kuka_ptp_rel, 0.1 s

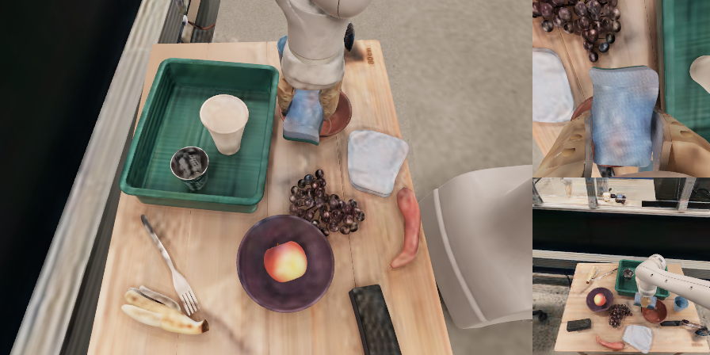R joints -24 47 59 84 -41 73 -29, 517 -177 117, 0 0 -100, 94 -33 0, 59. Camera 628 215 623, -4 -46 -89, -100 9 0

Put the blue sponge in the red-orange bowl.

PTP_REL {A1 -2.08, A2 0.03, A3 0.64, A4 0.56, A5 -0.40, A6 -0.10, A7 -1.29}
GRIP(49.0)
